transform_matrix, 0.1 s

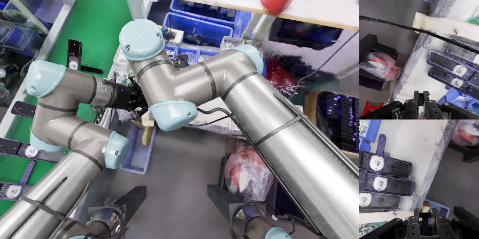R 481 63 215, 0 0 -100, -99 -17 0, 24. L 475 96 214, 11 -60 -79, 98 18 0, 10. Camera 283 8 746, 24 -3 -97, -2 -100 2
right matrix: 0.171 -0.985 -0.001 0.481 -0.985 -0.171 -0.004 0.063 0.003 0.001 -1.000 0.215; gripper: 0.024
left matrix: -0.141 0.984 0.107 0.475 0.780 0.177 -0.600 0.096 -0.610 -0.001 -0.793 0.214; gripper: 0.010

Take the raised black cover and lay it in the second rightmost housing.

right matrix: 0.171 -0.985 -0.002 0.481 -0.985 -0.171 -0.004 0.063 0.003 0.002 -1.000 0.214; gripper: 0.038
left matrix: -0.140 0.984 0.108 0.475 0.780 0.177 -0.601 0.096 -0.610 0.000 -0.792 0.214; gripper: 0.000
